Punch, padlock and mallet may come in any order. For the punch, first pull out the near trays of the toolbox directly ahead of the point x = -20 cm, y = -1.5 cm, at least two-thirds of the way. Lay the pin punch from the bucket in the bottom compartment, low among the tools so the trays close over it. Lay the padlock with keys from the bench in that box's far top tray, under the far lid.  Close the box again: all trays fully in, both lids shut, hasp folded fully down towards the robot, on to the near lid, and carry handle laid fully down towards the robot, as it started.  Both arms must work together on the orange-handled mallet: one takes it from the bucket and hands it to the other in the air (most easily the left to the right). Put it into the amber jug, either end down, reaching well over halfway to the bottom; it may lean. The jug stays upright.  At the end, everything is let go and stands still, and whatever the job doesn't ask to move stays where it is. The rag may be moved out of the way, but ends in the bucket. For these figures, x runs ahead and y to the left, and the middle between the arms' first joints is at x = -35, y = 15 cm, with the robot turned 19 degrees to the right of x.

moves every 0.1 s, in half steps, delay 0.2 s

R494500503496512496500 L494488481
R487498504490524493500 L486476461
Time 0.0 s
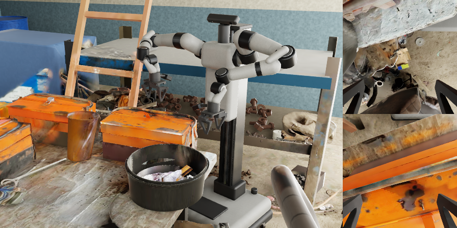C520 R476657729499600500572500431089e472595813 L543677668498600498568503573089e621590671

R477500513489538491489 L475462431500492503500
R472498517486544488489 L464452411498484504500
R469498520486546488486 L466470428500474506500e472494487
R469500520486548488493 L469488460501470507500e471504486
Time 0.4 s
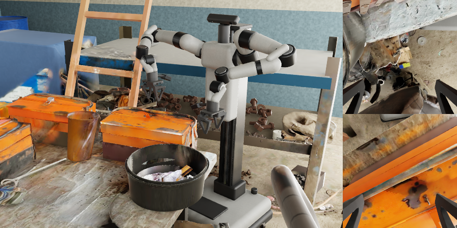C520 R474657730506599492557490419081e476587817 L541672658498600498565503576089e620589670

R472498517485548487488 L470502473500460508492
R471494513485548487492 L470508473500454511492
R468494513485550487488e533468516 L469512469499450514491
R467494514484550488493e532478517 L474518475502450511500
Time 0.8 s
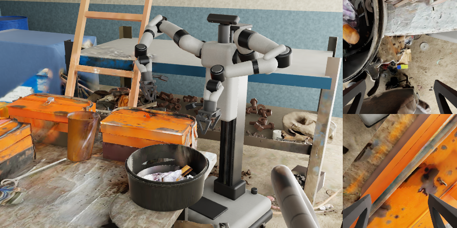C520 R469659733512597479526477406065e483573819 L535669649493600496545507589083e615592667

R463488507482548489488 L476522476504448510493
R464482503479546489492 L474522478502448511495
R468492510485542489491 L474524480502450511492e465604497
R475496512489536491500 L477530486507450510495e462582503
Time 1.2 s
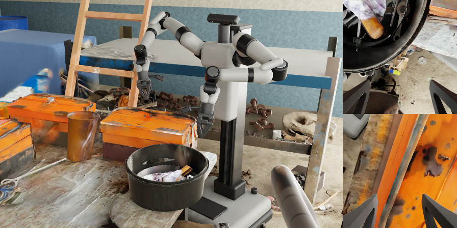C520 R464659735513593464490466407050e488568822 L529670641486598490509512599073e610605664

R477498505490526495493 L477524481505448509493
R476506506493520498495 L472514461508458517500
R483504502496510498500 L479508471505476514500e480568513
R493500501 L489500491503494506500e485558514
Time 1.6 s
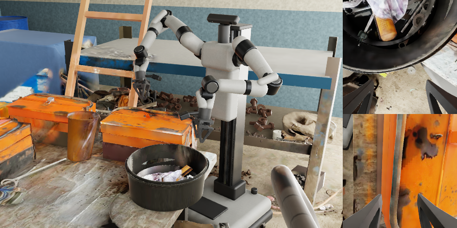C520 R460660737510589455468460414040e491566822 L526675637483598488477508597064e605620664

L495512513
L498512513
R500498497
R500498497
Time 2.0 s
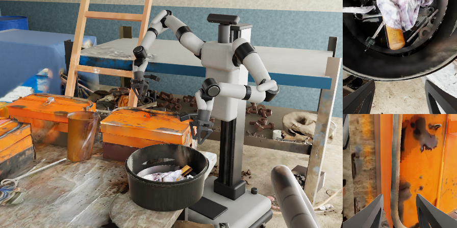C520 R458660738508589454465460415039e491566822 L523675633479597487470506595063e602626665

R500496497
hold
hold
hold
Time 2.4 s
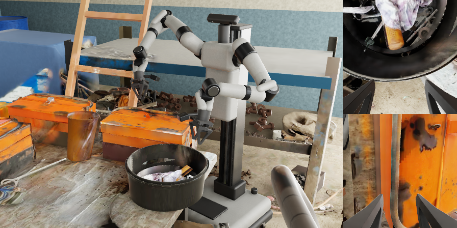C520 R458660738508589454465460416039e491566822 L523675633478597487470506595063e602627665

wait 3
R496510501 L489516491499496501500
R491520502 L477532483499492501500
R490526504500502500495 L460552474499488501500
R494526503500500500495 L448560469498486504500e450498499
R496516501 L449548471497488506495e455492498
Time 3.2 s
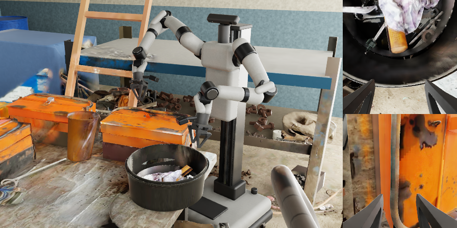C520 R457661738508588453464459416038e490567822 L521680631480597486466507594063e599628665

R497510503 L459530473496490504495
R499504501 L474512483496494504500
R499504501 L485498492
R499504501 L494496497
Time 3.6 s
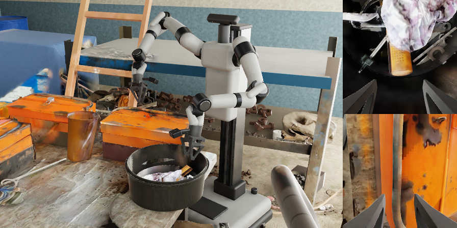C520 R456664738508588453463459416034e489569822 L514690626480597484459507591058e592629666

R499504501 L494494497
L496494496
L496494496
L496498496
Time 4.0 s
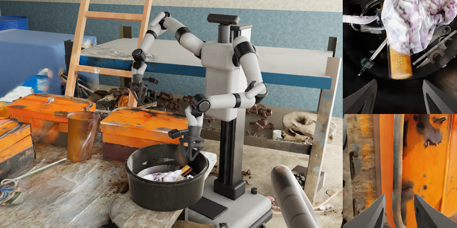C520 R456664738508588453464459416034e489569822 L513690626480596483459507591058e591629666

L497498497
hold
hold
R502518493 L499516496501492499500
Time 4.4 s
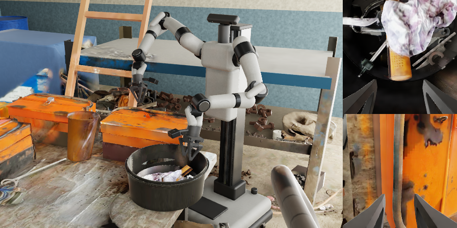C520 R456664738508588453464459416034e488569822 L513690626479596483458507591058e591629666

R502534487 L497534494503484497500
R505546482500500500495 L494550497504480499500
R505546482500502500495 L497566503507480496500
R504536483500500500494 L500568511509488495500
R502526485 L497552506504494496500
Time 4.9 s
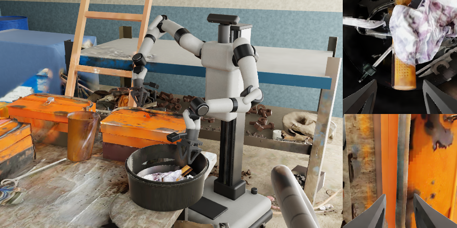C520 R457671736509588454464460416031e485574821 L511695623480596480449507586058e586636669

R498514491500500500494 L493536498e484512509
R499506496500502500495 L490530498e484508509
R499506499500502500482 L491520508
R500506500501502499484 L500512506
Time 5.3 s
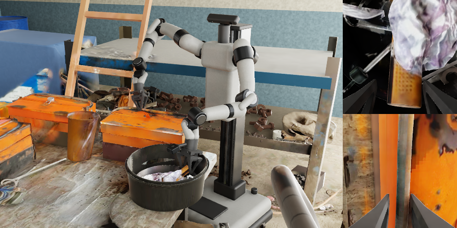C520 R457675734509588453464459416023e482578820 L511704623484597481445508583058e582640672

R500502503501500499492 L501504501503500500480
R500498503501500499492 L500504503503500500480
R500492503501500499492 L500506503503500500471
R497486503 L503506503501500501478e498514510
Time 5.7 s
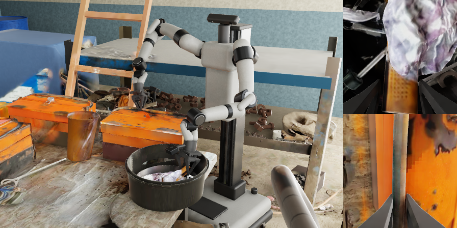C520 R457674733508588452464458417014e482578820 L510706623484597482445506583045e581641672

R494476500501502501490 L503506503501500501460e498516510
R496466498497500503490 L500504503500500500460
R489456494493500507490 L500504503501500499460
R486448488488500508490 L500504503
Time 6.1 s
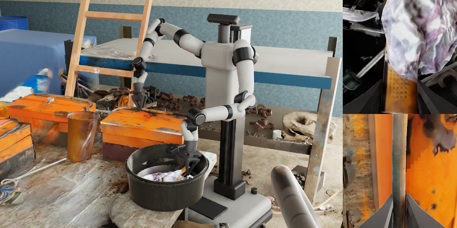C520 R457674733509588452463458417014e482578820 L510706623483597481445506584041e581642673

R485448484487500509490 L501488501
R482446481485500511490 L501474501
R484456482487500509505e514494509 L501458501
R484464482488500511500e512498508 L503450500e498512507
